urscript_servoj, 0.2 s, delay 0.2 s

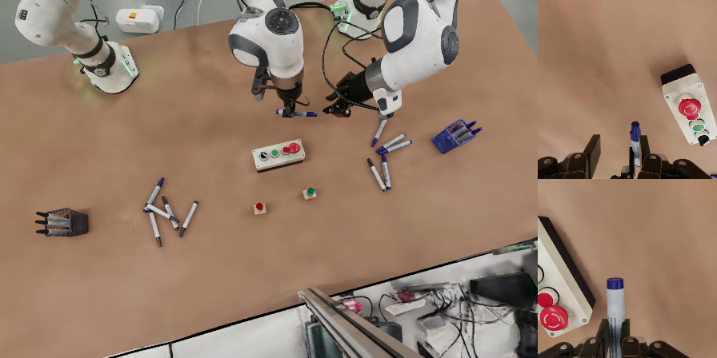R joints 65 34 -11 -89 9 131 166, 404 90 155, 6 12 -99, -91 40 0, 15. L joints -38 7 12 -123 -37 121 -66, 437 197 209, -24 -44 -86, 88 -47 -1, 40. Camera 827 -93 951, -26 7 -96, 24 97 0
servoj([1.1372, 0.5987, -0.1929, -1.5594, 0.1632, 2.2817, 2.8924]) # right
rq_move(211) # right
servoj([-0.6686, 0.1197, 0.2041, -2.1408, -0.6458, 2.1076, -1.1433]) # left
rq_move(139) # left

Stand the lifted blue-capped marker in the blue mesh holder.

servoj([1.2739, 0.6463, -0.3488, -1.5067, 0.2839, 2.2477, 2.8943]) # right
rq_move(255) # right
servoj([-0.6691, 0.1343, 0.1941, -2.1326, -0.6937, 2.0992, -1.1225]) # left
rq_move(138) # left
